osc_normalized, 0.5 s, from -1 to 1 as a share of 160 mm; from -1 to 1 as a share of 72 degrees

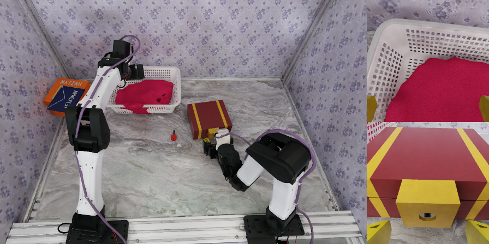R 342 -137 49, 93 13 -34, 15 -99 2, 66. L 606 241 180, 66 6 -75, 12 -99 2, 93. Camera -122 35 848, 57 -4 -82, -4 -100 2

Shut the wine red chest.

[-0.182, -0.001, 0.080, 0.005, -0.005, 0.009, -0.42, 0.000, 0.000, 0.000, 0.000, 0.000, 0.000, -1.00]
